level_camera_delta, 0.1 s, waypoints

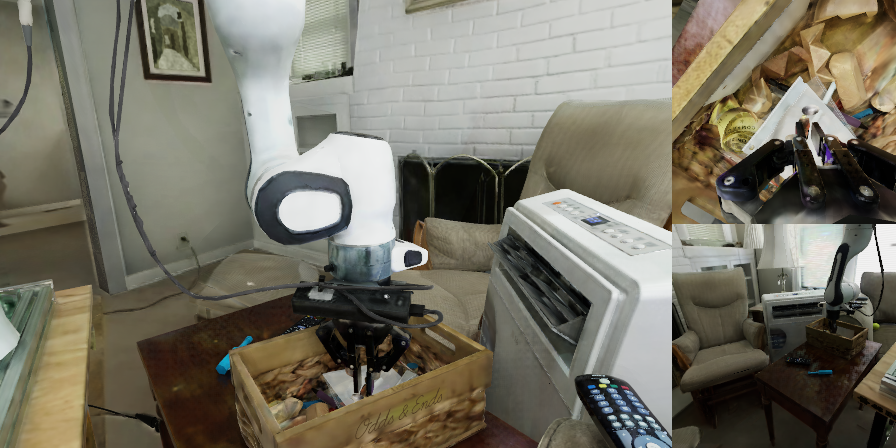R 18 364 513, -3 100 0, -96 -3 29, 15. Camera 425, -1 24 97, 100 6 0

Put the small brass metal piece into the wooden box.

R506510500499501497486
